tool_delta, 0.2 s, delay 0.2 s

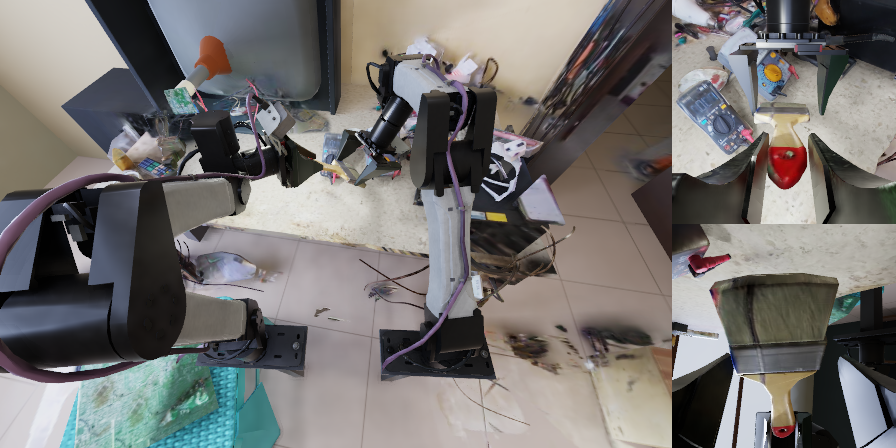R 27 456 472, -46 87 -20, 50 7 -87, 87. L -55 378 421, 86 10 49, 49 7 -87, 32. Camera 568, -2 83 56, 100 2 0

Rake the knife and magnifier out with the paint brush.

R491498466509500503500 L500500500499500501468
